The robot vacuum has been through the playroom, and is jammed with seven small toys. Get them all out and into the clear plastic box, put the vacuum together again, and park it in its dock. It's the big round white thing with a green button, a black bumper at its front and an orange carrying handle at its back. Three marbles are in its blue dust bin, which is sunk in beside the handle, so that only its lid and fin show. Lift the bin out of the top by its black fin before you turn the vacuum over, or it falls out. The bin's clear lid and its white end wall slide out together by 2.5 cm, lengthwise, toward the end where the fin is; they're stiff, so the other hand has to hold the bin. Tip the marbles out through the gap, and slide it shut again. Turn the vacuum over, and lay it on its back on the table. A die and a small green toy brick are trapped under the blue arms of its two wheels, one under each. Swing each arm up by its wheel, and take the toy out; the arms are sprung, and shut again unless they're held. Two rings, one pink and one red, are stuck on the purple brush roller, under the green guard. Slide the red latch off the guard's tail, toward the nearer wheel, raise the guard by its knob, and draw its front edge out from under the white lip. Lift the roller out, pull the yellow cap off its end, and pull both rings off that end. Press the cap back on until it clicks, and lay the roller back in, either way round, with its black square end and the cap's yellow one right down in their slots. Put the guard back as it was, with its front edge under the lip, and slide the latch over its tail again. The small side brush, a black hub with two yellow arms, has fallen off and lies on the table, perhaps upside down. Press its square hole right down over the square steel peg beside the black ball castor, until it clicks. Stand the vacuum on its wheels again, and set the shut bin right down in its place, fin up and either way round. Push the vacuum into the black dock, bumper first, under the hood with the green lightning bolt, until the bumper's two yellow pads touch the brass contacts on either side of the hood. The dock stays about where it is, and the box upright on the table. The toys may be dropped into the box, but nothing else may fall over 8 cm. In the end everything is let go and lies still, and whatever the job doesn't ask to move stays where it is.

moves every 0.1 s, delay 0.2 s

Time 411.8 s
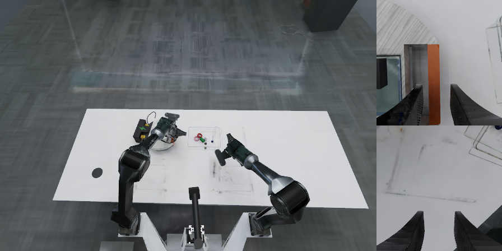C558 R554730357524589539462471588030 L472749391507595529598499480027

L497519503
L497511501
L497506500
L497504500
L496503499
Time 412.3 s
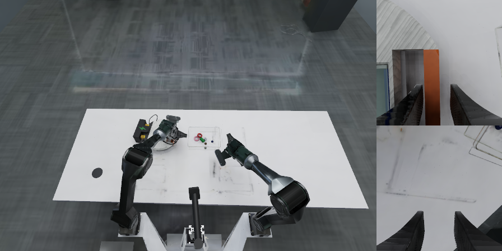C558 R554730357524589539462471588030 L473755393507596529598499480027

L497503499
L497503499
L498503499
L498502499
L499502499500500501473
L499501499500500500473
L499500500500500500487
L499500500500500500488
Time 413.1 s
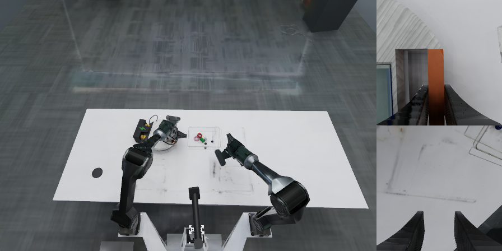C558 R554730357524589539462471588030 L472755392506596528598500479013

L500501499500500500488
L500500500500500500488
L498500500
L495500501500499500490
L494500501500498500490
L492501502
L490501502500497500490
L489501503499496500490
L488501503499496500490
L488501503499496500490
L488501503499496500490
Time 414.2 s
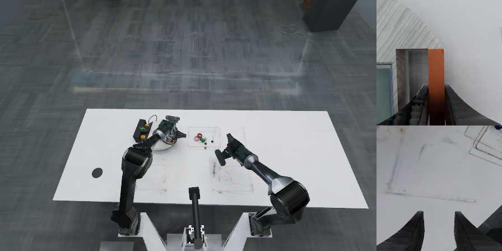C558 R554730357524589539462471588030 L472755393506596528598500480013

L488501503499496500490
L489501503499496500490
L488501503499496500490
L490501502499496500490
L494501501
L495501501499498500505
L495500501
L496501501499498500509
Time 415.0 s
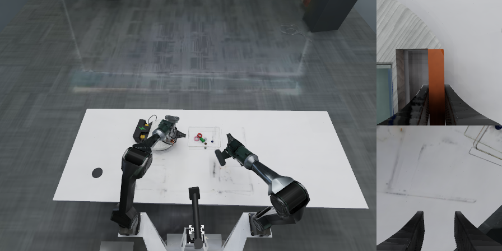C558 R554730357524589539462471588030 L471755393506596529598500480013

L496501501
L496501501499499500514
L497501500
L500500500
L504500499500501501492
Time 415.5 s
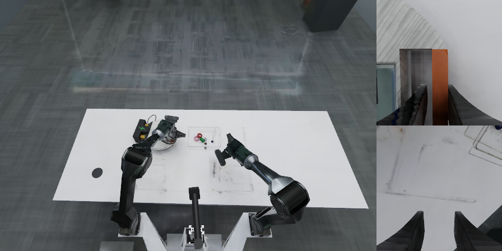C558 R554730357524589539462471588030 L470756393506596528598499483026

L504500499
L504500498
L503500498500502501509
L503500499500503501509
L503480492500503501505
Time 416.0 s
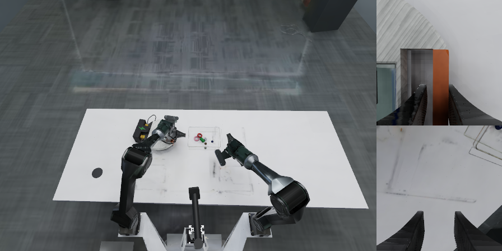C558 R554730357524589539462471588030 L470756393506596528599499483023

L504461485500504501500
L504444485500503501500
L504432488501503501500
L505448494502503500500
L508468497502504500500
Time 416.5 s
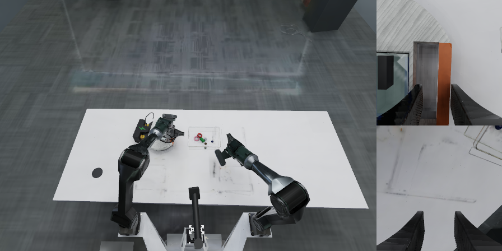C558 R554730357524589539462471588030 L468744390505596526599499485028

L509485498502505500500
L510491498501505500500
L511491499502505500500
L511491499502504500500
L510491499502504500500
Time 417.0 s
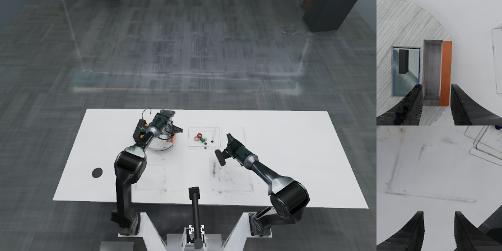C558 R554730357524589539462471588030 L467738390504596527599500485028

L508493499501503500500
L506495499
L503498499
hold
hold
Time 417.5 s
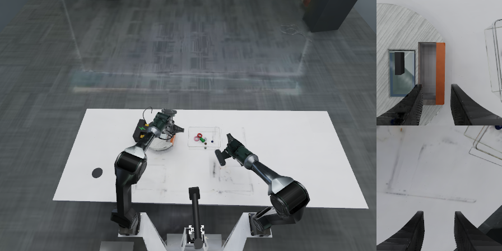C558 R554730357524589539462471588030 L469736390505596528598500482028

hold
hold
hold
hold
hold
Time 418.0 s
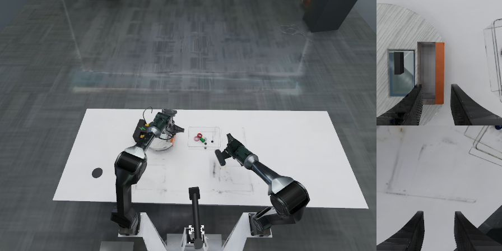C558 R554730357524589539462471588030 L469736390505596528598500482028

hold
hold
hold
hold
hold
